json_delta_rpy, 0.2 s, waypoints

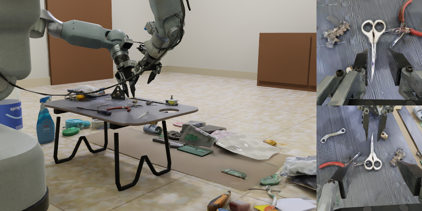R 512 -115 101, 15 63 -77, 97 -23 1, 65. L 532 -30 40, -27 -59 -76, -96 24 16, 25. Camera -505 -1156 295, 72 67 -19, 68 -73 0

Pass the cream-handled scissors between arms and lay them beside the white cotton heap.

{"right": {"position": {"x": 0.1, "y": 0.0, "z": -0.1}, "grip": 0.65}, "left": {"position": {"x": 0.0, "y": -2.0, "z": 0.9}, "rotation": {"roll": -0.1, "pitch": -0.1, "yaw": -0.2}}}
